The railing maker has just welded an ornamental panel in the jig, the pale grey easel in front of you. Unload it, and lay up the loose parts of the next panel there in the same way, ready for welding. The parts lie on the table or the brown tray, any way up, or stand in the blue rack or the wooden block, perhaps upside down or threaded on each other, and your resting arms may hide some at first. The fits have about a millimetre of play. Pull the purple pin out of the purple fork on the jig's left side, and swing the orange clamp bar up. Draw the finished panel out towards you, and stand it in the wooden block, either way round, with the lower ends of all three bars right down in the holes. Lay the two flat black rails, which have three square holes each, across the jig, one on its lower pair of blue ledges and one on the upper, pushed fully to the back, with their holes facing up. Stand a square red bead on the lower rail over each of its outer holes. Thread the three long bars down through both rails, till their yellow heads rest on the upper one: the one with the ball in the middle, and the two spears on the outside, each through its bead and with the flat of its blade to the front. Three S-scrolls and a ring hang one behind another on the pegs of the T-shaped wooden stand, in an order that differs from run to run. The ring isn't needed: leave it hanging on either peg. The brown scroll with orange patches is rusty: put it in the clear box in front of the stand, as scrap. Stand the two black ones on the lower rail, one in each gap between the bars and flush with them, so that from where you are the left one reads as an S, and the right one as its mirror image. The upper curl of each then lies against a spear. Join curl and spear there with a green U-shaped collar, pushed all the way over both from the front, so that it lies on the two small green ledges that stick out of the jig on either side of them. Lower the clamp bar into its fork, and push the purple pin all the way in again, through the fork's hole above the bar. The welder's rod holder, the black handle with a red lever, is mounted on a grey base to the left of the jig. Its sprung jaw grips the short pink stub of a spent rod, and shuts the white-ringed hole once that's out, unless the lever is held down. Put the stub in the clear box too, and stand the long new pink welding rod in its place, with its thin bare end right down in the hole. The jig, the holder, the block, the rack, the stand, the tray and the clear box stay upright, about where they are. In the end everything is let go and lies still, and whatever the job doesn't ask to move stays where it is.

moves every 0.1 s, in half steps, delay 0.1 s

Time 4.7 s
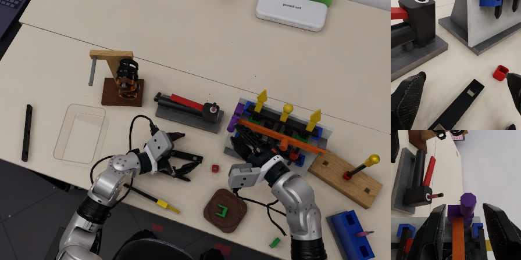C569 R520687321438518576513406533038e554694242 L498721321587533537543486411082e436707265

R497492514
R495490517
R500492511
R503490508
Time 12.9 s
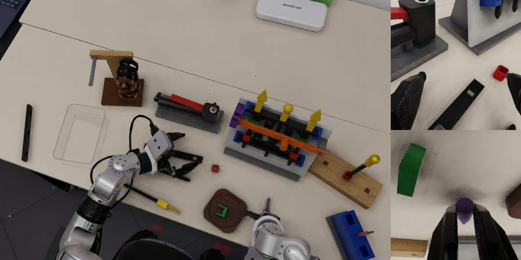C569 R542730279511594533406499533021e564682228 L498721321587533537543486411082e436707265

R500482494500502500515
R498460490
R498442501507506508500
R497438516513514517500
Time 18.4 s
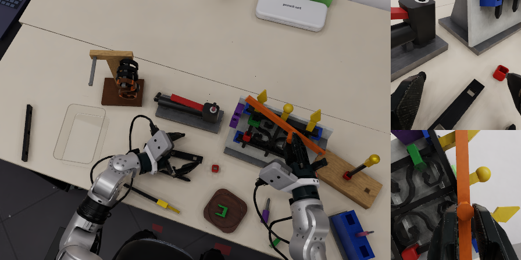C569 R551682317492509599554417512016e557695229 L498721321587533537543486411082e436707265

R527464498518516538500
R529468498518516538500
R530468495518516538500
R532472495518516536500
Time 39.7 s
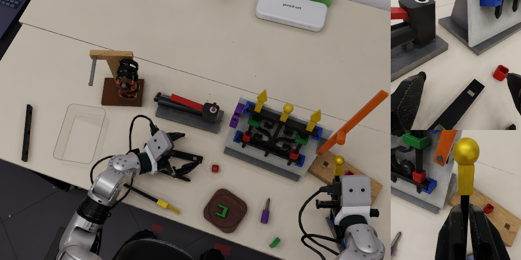C569 R570696292498565576598488512007e563684227 L498721321587534537543486411082e436707265

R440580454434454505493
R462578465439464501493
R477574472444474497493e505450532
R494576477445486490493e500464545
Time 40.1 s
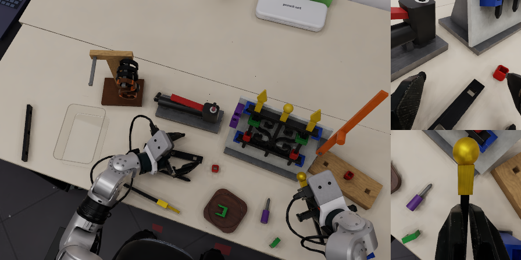C569 R560707287483587546590495542008e566674229 L498721321587534537543486411082e436707265

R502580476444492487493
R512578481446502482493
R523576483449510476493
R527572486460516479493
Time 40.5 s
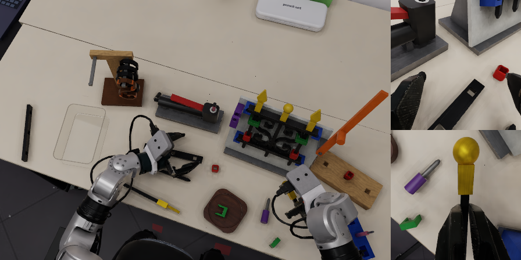C569 R559720284490598515587501550008e565671239 L498721321587534537543486411082e436707265

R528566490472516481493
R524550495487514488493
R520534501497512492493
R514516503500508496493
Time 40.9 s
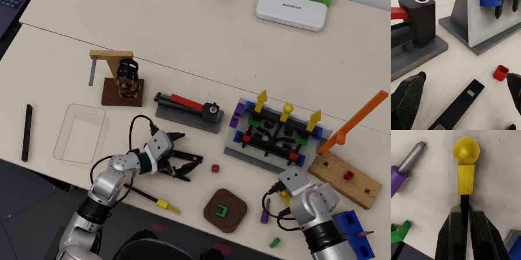C569 R561730282497600502589502546008e562674245 L498721321587534537543486411082e436707265

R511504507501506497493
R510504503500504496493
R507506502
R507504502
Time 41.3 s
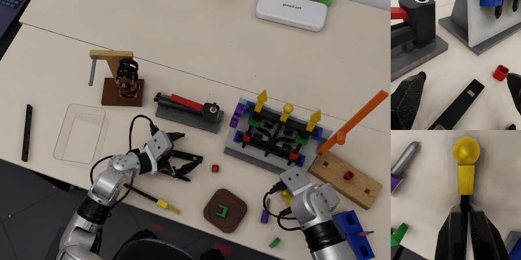C569 R561730283497600503589502545008e562675245 L498721321587534537543486411082e436707265

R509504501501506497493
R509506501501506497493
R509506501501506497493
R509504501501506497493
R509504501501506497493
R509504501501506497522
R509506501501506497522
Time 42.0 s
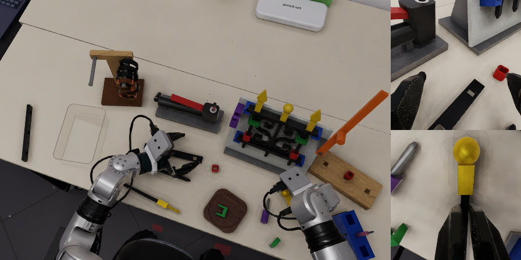C569 R561731283498600503589501545013e562675245 L498721321587534537543486411082e436707265

R506482498499506498515
R506458500499506498500
R502440506505504502500
R495436510509504507500
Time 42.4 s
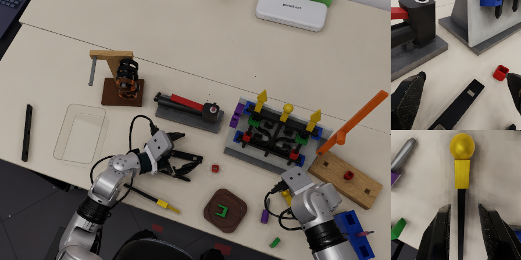C569 R562726283499600504589499545028e563672244 L498721321587534537543486411082e436707265

R508436523528500511500
R526436535545494511500
R552446549567500507506
R569454564580508502506
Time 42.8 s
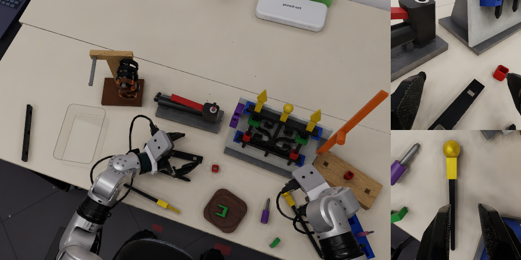C569 R567718285494597522588495547030e565670237 L498721321587534537543486411082e436707265

R564460570580532502506
R558454575576550504500
R548460561563564509500
R543470546553570510500e483560495
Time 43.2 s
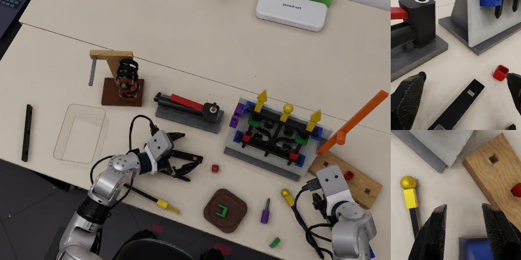C569 R575716296501580560596482521036e565679229 L498721321587534537543486411082e436707265

R543478531541576513500
R539488520532578516500
R547498506520580518500
R557508492511580519500
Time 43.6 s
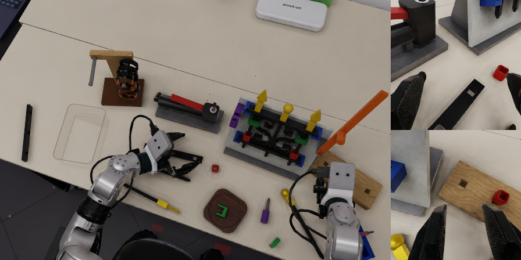C569 R579715302525567570596491475036e559690233 L498721321587534537543486411082e436707265

R565514480501572519500
R567524473492566520500
R547518476490542512500
R523516481492520507500
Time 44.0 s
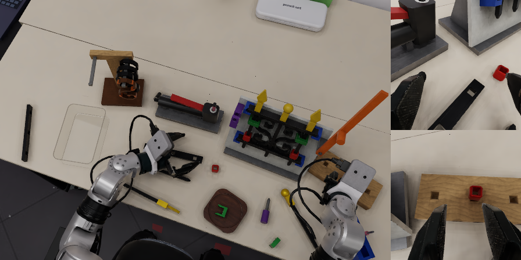C569 R589717301542569558581500441036e554695241 L498721321587534537543486411082e436707265

R506510487494506502500
R500506494
R500506494e504498494
R499506496
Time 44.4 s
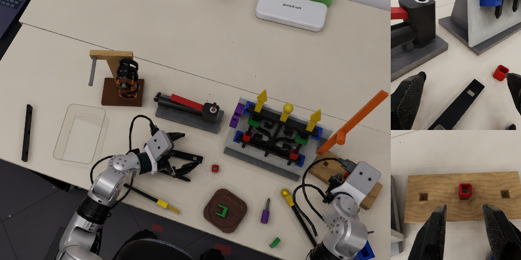C569 R590717300545570556579499438036e554695242 L498721321587534537543486411082e436707265

R495508498
R493510498
R497506497
R497506497
